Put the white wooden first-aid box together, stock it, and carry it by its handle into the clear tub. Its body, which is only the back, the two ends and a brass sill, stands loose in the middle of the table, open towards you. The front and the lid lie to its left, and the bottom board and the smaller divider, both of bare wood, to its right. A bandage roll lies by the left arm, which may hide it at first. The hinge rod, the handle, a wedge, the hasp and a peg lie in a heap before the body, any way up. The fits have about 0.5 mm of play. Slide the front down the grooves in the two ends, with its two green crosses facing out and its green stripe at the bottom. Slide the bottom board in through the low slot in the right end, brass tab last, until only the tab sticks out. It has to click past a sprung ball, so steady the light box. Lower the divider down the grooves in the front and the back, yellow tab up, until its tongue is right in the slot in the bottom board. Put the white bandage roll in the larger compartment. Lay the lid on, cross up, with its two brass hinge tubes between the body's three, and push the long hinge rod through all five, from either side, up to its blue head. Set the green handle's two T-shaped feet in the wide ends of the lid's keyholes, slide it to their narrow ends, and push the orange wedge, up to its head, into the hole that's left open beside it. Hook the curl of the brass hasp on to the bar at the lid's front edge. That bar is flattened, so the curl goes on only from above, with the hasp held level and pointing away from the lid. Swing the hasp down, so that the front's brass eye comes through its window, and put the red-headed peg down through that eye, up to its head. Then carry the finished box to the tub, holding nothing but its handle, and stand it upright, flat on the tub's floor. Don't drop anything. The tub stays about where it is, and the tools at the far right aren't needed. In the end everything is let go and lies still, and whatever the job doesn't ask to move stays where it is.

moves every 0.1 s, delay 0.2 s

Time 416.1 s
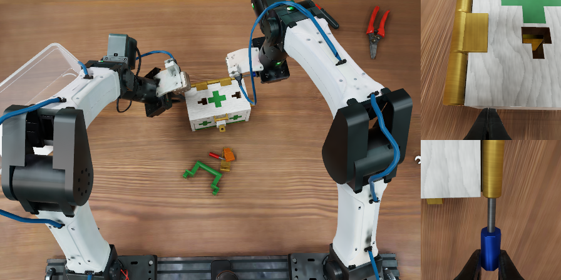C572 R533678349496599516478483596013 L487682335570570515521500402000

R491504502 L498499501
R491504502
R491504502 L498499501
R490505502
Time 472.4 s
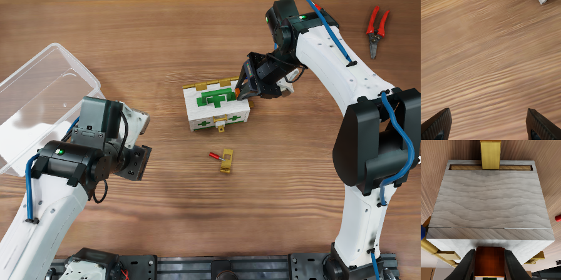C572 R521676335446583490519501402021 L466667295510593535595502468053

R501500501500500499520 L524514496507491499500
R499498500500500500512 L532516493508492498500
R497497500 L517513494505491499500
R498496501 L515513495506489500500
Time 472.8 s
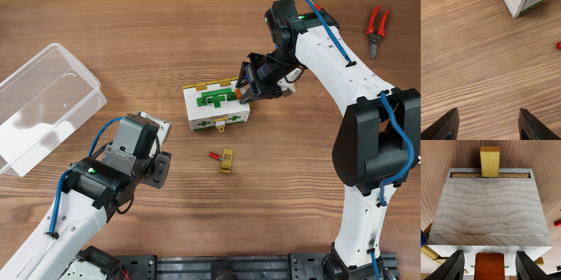C572 R522677335449585491519501402039 L477670293513589543595501469045

R500494501 L522515497508490500500
R501493502 L529518495509491499500
R501493503 L514516496505490501500
R501490505501500503500 L513515497506489501500
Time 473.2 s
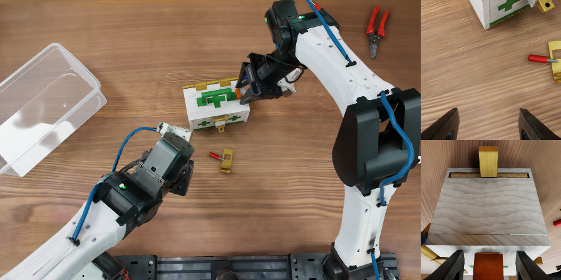C572 R522677334449585489519499402039 L489673292515585551596500472045

R501487506502500503500 L520514499509490500500
R501485507503500504500 L527517497510491499500
R501487508503500504500 L512515498507491501500
R502483508503500504500 L512514499508490501500
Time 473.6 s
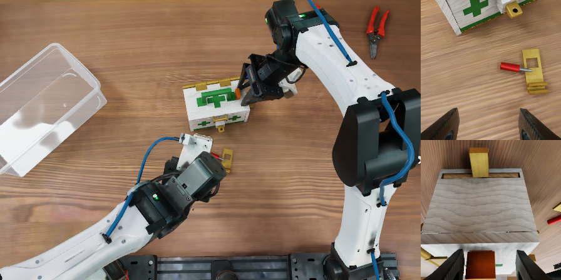C572 R522676333450586488519497402039 L499677290516581557597499475045

R504479509503500504500 L519513500510491500500
R505478510504500504500 L523513499511492499500
R508474511505500504500 L519507502510492499500
R509471510505499504500 L517501505510492498500
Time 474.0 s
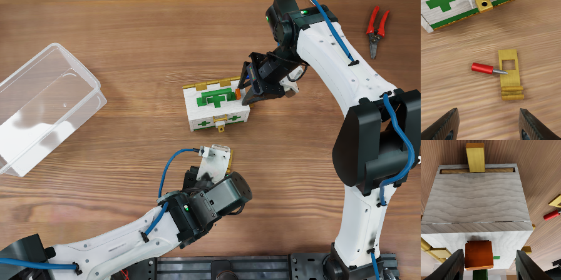C572 R523673333450586487519496402039 L507683288513577563598501478045

R512470508507496503500 L512496507509493497500
R514473506509492503500 L506493507507494497500
R518479501511487501500 L501492507505495498500
R521482498514482500500 L502493506504496499500
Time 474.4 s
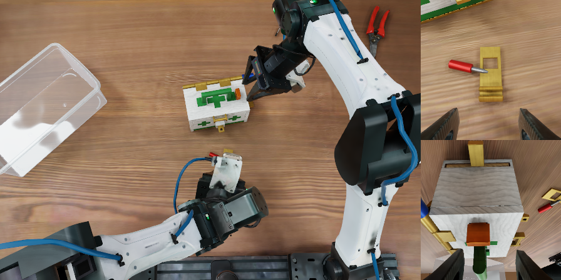C572 R526668332451586485522495402039 L511685288511573567598501482045

R523483495516478500500 L502494506504497499500
R524482491517476499500 L502494505503498499500
R525482487517475499500 L500496504
R525483486517474498500 L501497503
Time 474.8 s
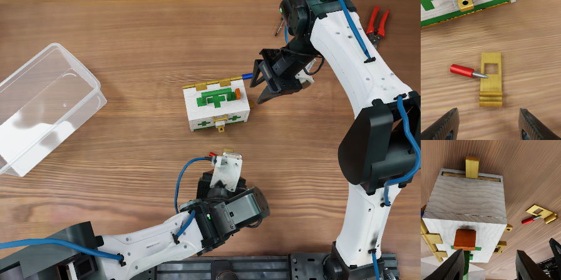C572 R532668330457589483539501408039 L511684289510572569599501484045

R525485486516474498500 L501498502
R526486486516474498500
R526487486515474498500
R526487487516474498500
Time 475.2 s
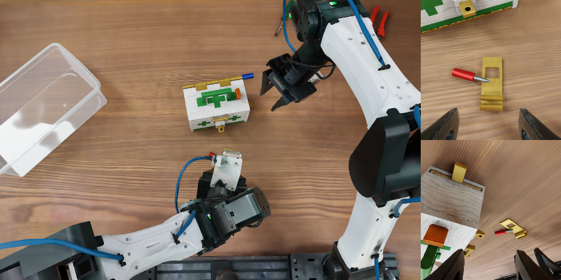C572 R538667325465592483561509421039 L512683289510571570599501485045

R525487487516474498500
R525488487516474498500
R525488490517474498500
R525489489516474497500
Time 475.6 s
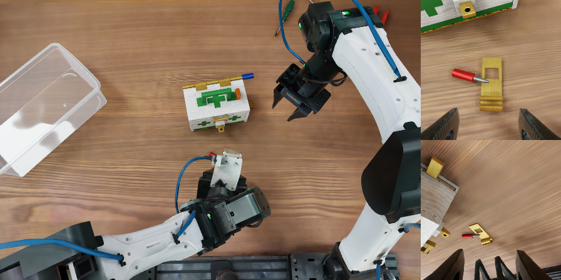C572 R545667318473595484579512440039 L512683289510571570599501485045

R524490489516474497500
R524490489516473497500
R524491489515473497500
R525491489515473497500
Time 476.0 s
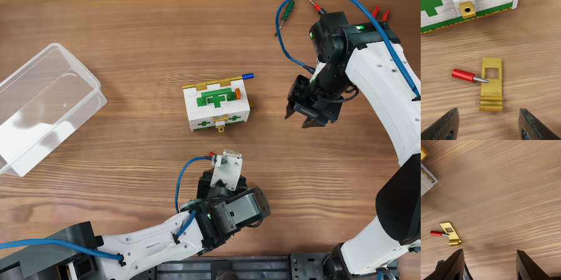C572 R552666313481597489592514463039 L512683289510571570599501485045

R524491489515474497500
R524491488515474497500
R523491488515473497500
R523492488514473497500
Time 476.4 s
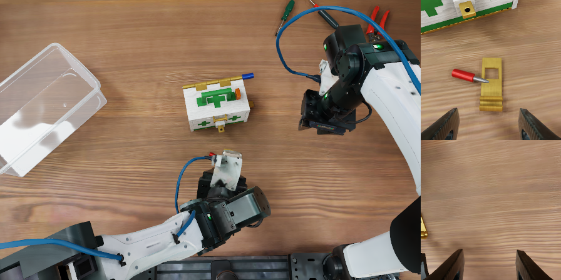C572 R559666308487599496598512488039 L512683289510571570599501485045

R522493489513474497500
R519494490512476497500
R515494493511479498500
R512493495510482498500
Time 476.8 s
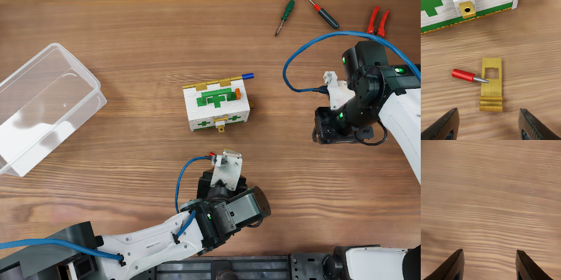C572 R566665303491600503599508512039 L512683289510571570599501485045

R510494496509485499500
R509494497509487499500
R508494497508488500500
R507494498507490500500
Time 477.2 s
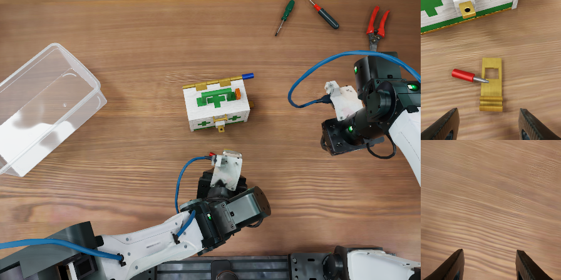C572 R569665301494600507596504527039 L512683289510571570599501485045

R506494499507491501500
R506494499508491501500
R505494500507493501500
R502494501506495502500
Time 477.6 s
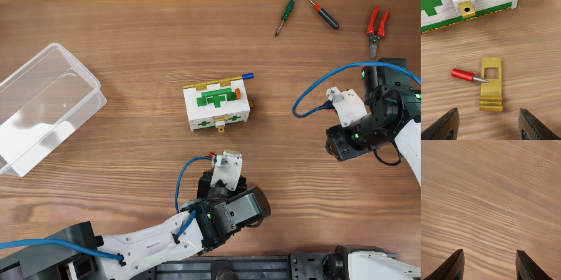C572 R571665299495599510594502535039 L512683289510571570599501485045

R500495502505497502500
R500495502505498502500
R500495503505498502500
R500494503505499502500
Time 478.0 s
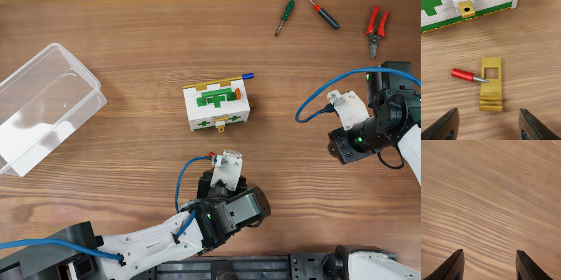C572 R572665299495599510592501538039 L512683289510571570599500485045

R499496502504499502500
R499498501502499502500
hold
R498500500
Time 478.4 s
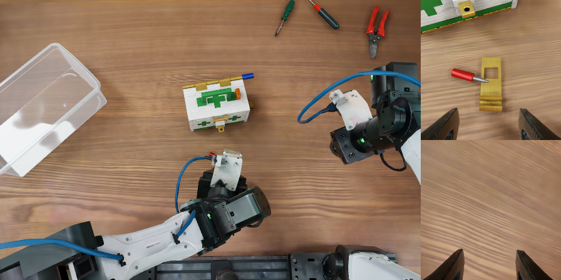C572 R572664299495599515592499539039 L512683289510571570599500485045

R498500500
hold
hold
hold
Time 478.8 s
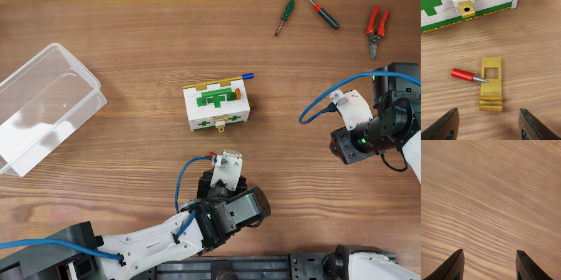C572 R572664299493599515592500540039 L512683289510571570599500485045

hold
L500503502
L499505504
L499513505
L497519507
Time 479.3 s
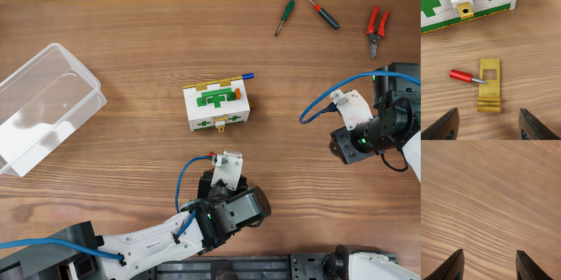C572 R572664299493599515592501540039 L513683290512570570599499485045

L494524507499500504500
L492526506499501505500
L491524504499501505500
L488522502498501506500
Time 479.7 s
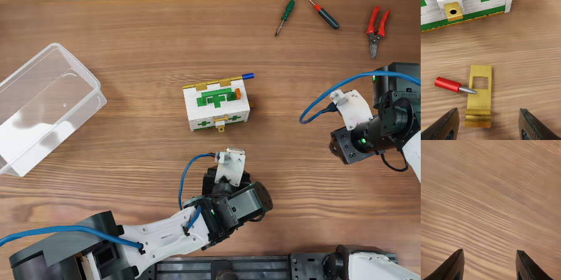C572 R572664299493599515592501540039 L516687293513569572599496485045

L487518499498501506500
L487515498498501506500
L487514496497501506500
L486514496497501505500
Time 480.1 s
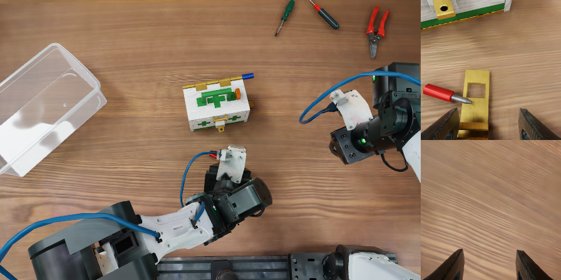C572 R572664299493599515592501540039 L516690295513568572599496485045

L487514496497501505500
L487513495497501505500
L487513494497501505500
L487513494497501505500
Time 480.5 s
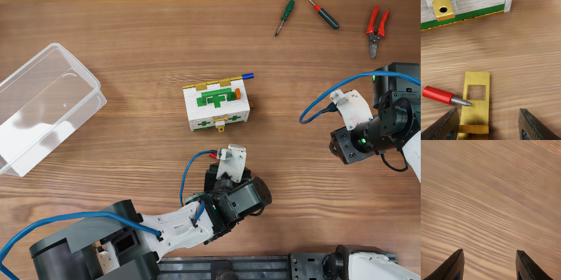C572 R572664299493599515592501540039 L516690295513568572599496485045

L487513494497500505500
L489512494497500504500
L495507496498500502494
L500499501500500500494
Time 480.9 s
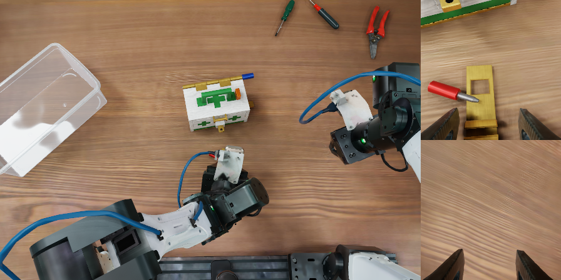C572 R572664299493599515592501540039 L513693294511570570599501484045

L500499501500500500488
L501498501500500500488
L501498501500500500488
L502498500500500499488
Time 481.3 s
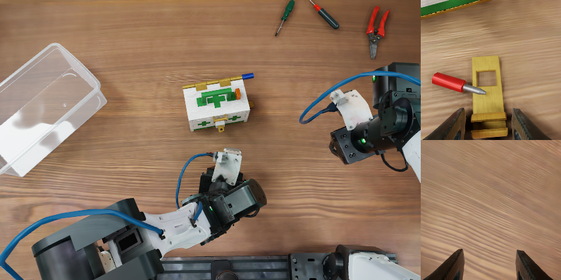C572 R572664299493599515592501540039 L512693294510570570599501484030

L502498501500500499488
L502498500500500499488
L502499500500500499494
L502499500500500499494
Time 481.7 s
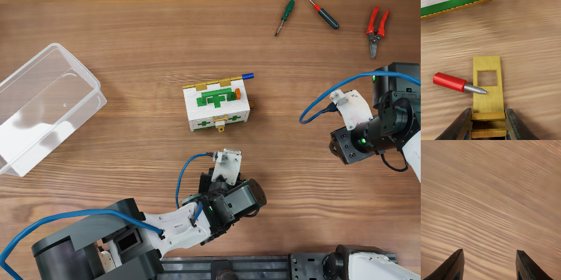C572 R572664299493599515592501540039 L512693294510570570599501485025

R496499500502499500500 L506498499500500499494
R492498500505497501500 L511498498500501499504
R484496500511493502500 L516493497
R478494499515490504500 L520488497
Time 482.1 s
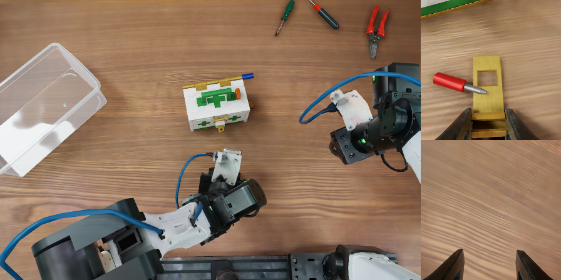C572 R572664299493598516592500540039 L512693294510571570599502485025

R471492497517487505500 L520483497
R469492496518485506500 L519478500502500496500
R467493496518484506500 L514472504503498494500
R467494496518484506500 L513466506503498492500
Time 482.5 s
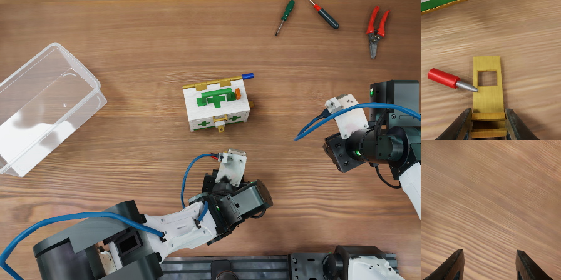C572 R566661300488593535588494548039 L514693292507574567598505483025

R466494495518483506500 L513455507502498490500
R467494495518483506500 L513447508501497488500
R467493494518483506500 L513443509501497486500
R467494494517484505500 L511443511500496486500
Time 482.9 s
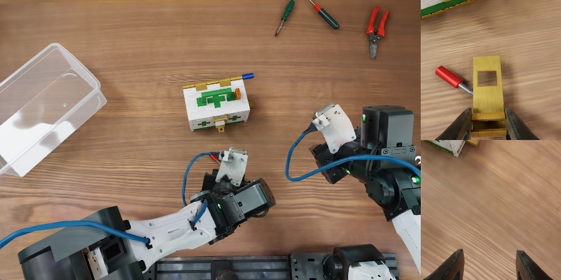C572 R556659300476581553580485558039 L513686291508577564598505483025

R467494493517484505500 L510444510499496486500
R468495493517484505500 L509445509499497486500
R469495493517484505500 L509444509498497485500
R469496493517484504500 L508444508498497485500
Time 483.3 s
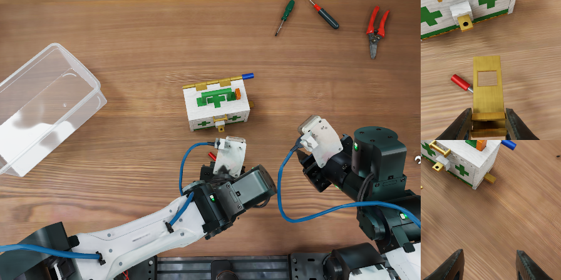C572 R547655299463565566572475565039 L513674291511580559599497486025

R468496493517484504500 L509444508497496485500
R469496492517484504500 L508443507497497485500
R470497491517485503500 L507443508497496484500
R470497491518485503500 L506443507497497484500
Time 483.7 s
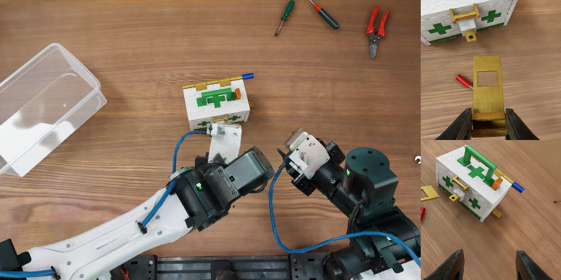C572 R538652298449546573564463567039 L512661292515584553599488489025

R470498491518485503500 L506443507496497484500
R471499492517485502500 L505444506495497484500
R470500491516485502500 L505445506495497483500
R470502491516485501500 L505447505495497483500
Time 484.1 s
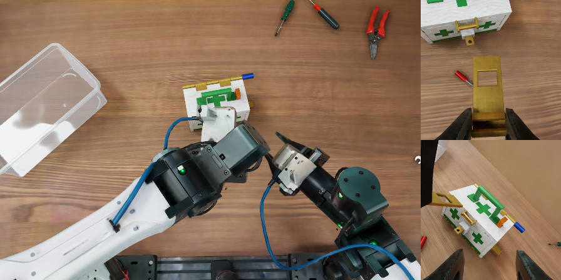C572 R529647297437523574558450565039 L511649293521587545598479495025

R470506490515485500500 L504449504495497483500
R470507491515485500500 L504451504495497484500
R471508494512486499500 L504454504495497484500
R471511496508488497500 L504458504494497485500
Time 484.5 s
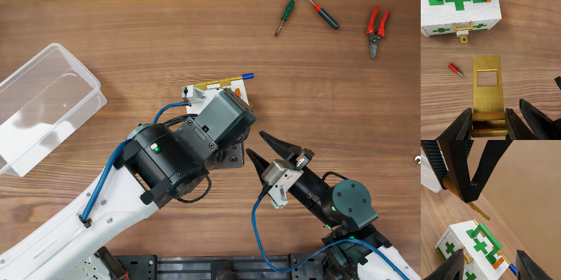C572 R520643295426500568553437558039 L509637293530588537595467501025

R476510497504491497500 L503464504493498485500
R481506499502494498500 L504467504493498486500
R487501500502496499500 L504469503493498486500
R490497500502497500500 L504470503493498486500
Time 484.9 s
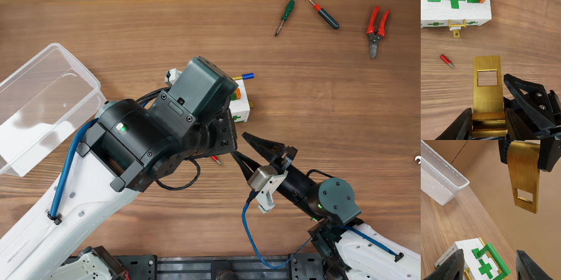C572 R514647295421498561546433558039 L507628294538587530590458509025

R492494500 L503473503493498486500
R492494500 L503475503493498486500
R492493500 L503478502493499486500
R492494500 L503480502493499486500
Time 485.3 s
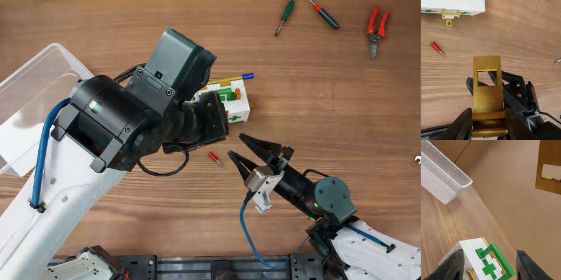C572 R513648295420499561545433558039 L506623294546586522585450517025

R494494500 L503482502493499486500
R496496501 L503483502492499486500
R498497500 L502486502492498487500
R499498500 L502487502493498486500
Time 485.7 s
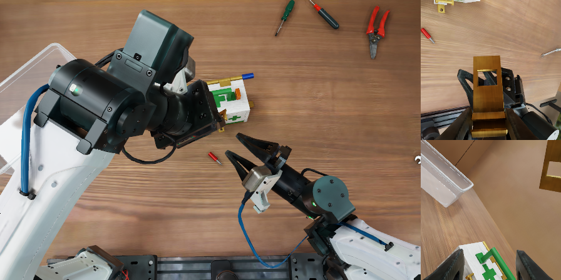C572 R511646295419498559545432558039 L505622295555582514579443525025

L502490502493499486500
L501495501492499487500
L501502500490499488500
L501506500490499488500
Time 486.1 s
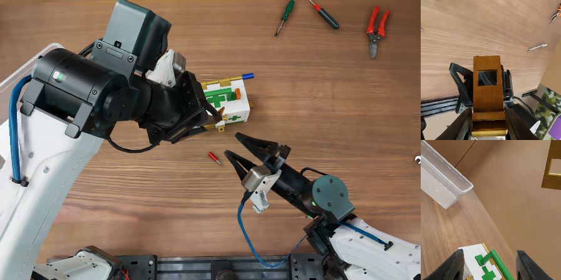C572 R511646295419498559544432558039 L504620296564576509571437533025

L501508501490499488500
L501509501491499487500
L501511501491499487500
L501513501491499487500
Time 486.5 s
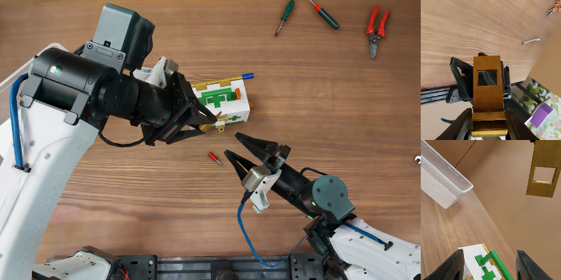C572 R511646295419498559544432558039 L502625296571571502563435542025

L501515501491499487500
L501515501492500488500
L502510500494500490500
L502508501496501491500
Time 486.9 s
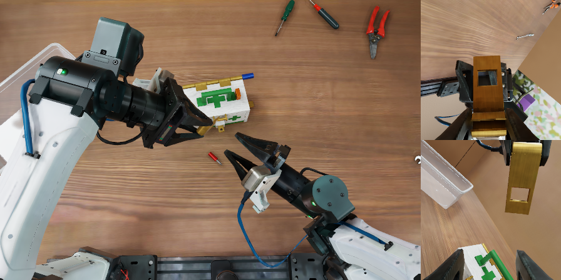C572 R511646295419497559545432558039 L501632296578563497555435552025

L502507501498501492500
L502508501498501493500
L502507501499501494500
L502505502500501494500
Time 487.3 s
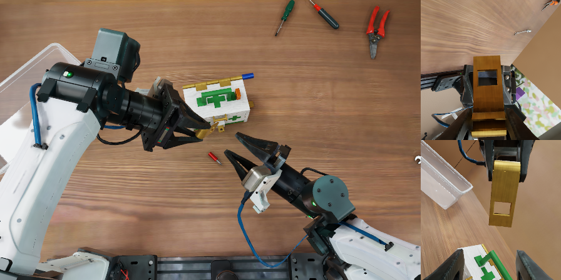C572 R511646295419497559545432558039 L501636296581558494551435557025

L502502502501501495500
L502503502501501496500
L502504502501501496500
L501505502500501496500
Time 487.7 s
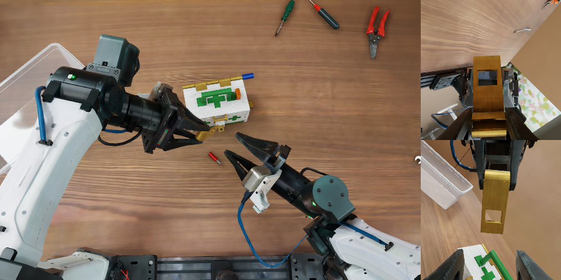C572 R511646295419497559545432558039 L501638296583556493549435558025

L501503502500501496500
L502500502502501496500
L503498501503501497500
L502498501503501497500
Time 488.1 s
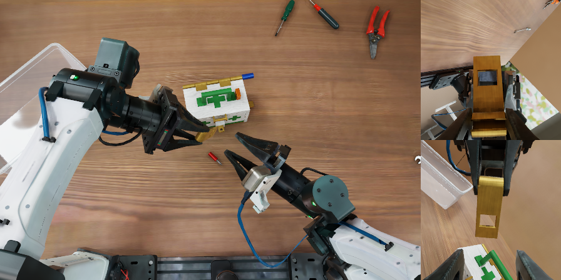C572 R511646295419497559545432558039 L500640296583555492548436560025

L502497501502501497500
L502496501502501497500
L502497501502501498500
L501498501
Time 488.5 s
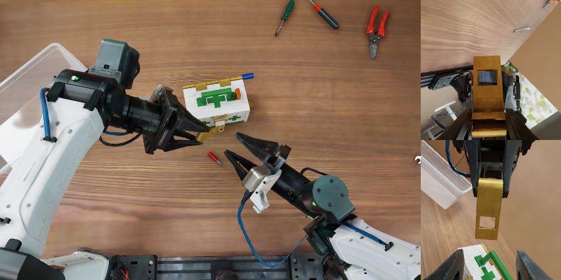C572 R511646295419497559545432558039 L501640296584553492547435559025

hold
hold
hold
hold
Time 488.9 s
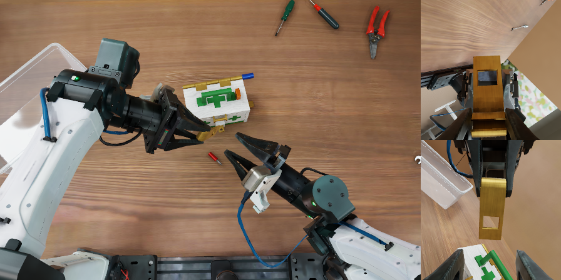C572 R511646295419497559545432558039 L501639296585553492547434558025

R497500502
R495500504499500501500
R489500509498499502500
R487502511497499503500
R489503509497499503500
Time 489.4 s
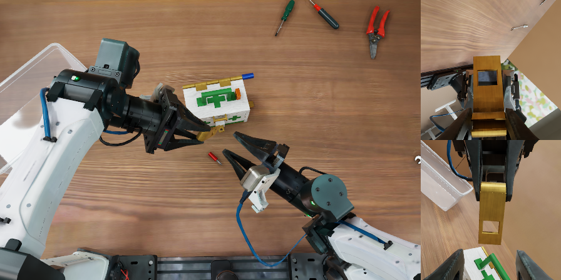C572 R509645295418496558544432558039 L501639296585553492547433558025

R491504508496499502500
R492503508496500502500
R492502507497500503500
R493504506497500502500
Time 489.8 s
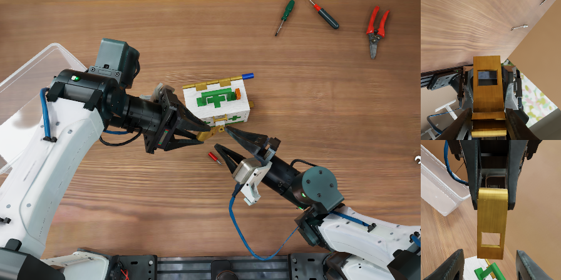C572 R505645298417495556544433560039 L501639296585553492547433558025

R494505507496501502500
R494503507497501502500
R496503507497501501500
R498504507497502501500
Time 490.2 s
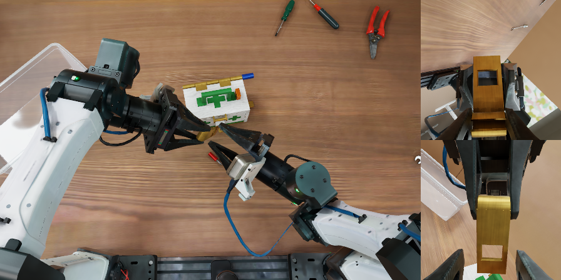C572 R503644299416495555544435561039 L501639296585553492547433558025

R498504506497502501500
R499507505497502500500
R501506504497502500500
R502506504497502500500
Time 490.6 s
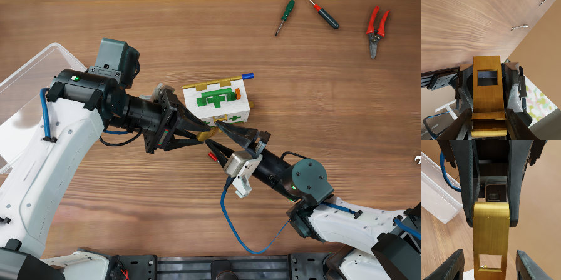C572 R501644300416494554544435561039 L501639296585553492547433558025

R502506504497502500500
R502505504498502500500
R502505504498502500500
R501503503
R501501502
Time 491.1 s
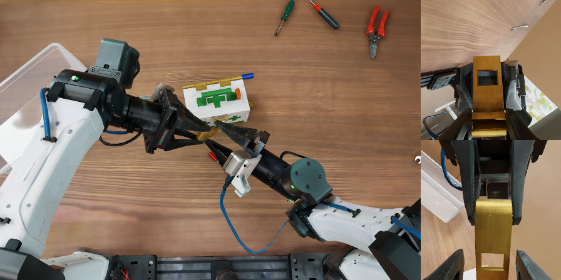C572 R501645300417495555545436562039 L501639296585553492547433558025

R501499501500501501494
R501499500500501501494
R500500500500500500488
R500501500500500500488
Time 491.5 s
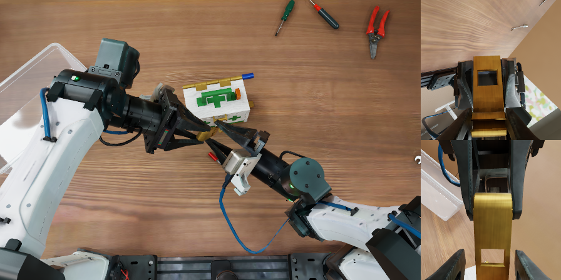C572 R502645301417495556546436562035 L501639296585553492547433558025

R500501499500500500488
R500500499500500500488
R500500499500500500488
R500500499500500500494
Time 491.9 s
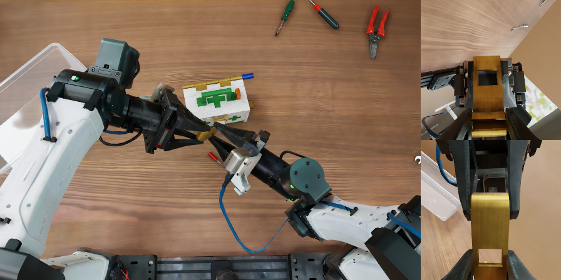C572 R502645301418495556546436562024 L501639296585553492547433558025

R500500499500500500494
R500500499500500500494
R500500499500500500504
hold
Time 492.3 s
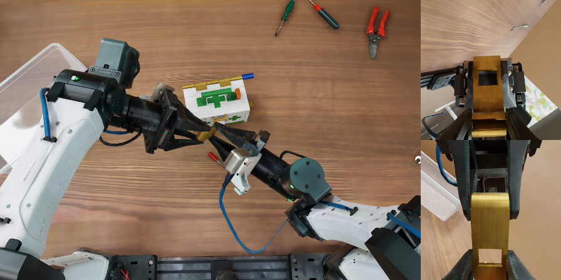C572 R502645301418495556546436562024 L501639296585553492547433558025

hold
L500499500500500500514
L500500500500500500514
L500499500500500500509
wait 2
